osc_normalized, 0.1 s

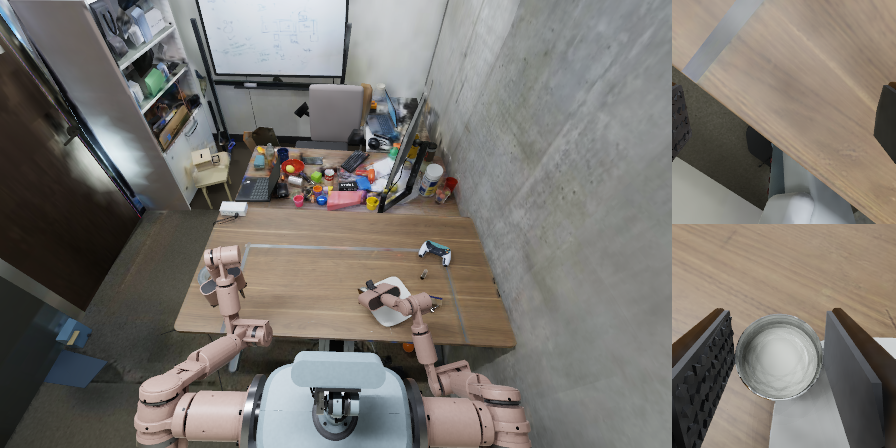R 533 -135 78, 58 33 -74, 50 -87 0, 38. L 428 416 142, 0 1 -100, 67 -74 -1, 82. Camera -81 18 1271, 64 -1 -77, 2 -100 3

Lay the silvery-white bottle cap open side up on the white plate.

[-0.019, -0.033, 0.007, 0.015, -0.007, -0.175, 0.38, 0.000, 0.000, 0.000, 0.000, 0.000, 0.000, -0.99]
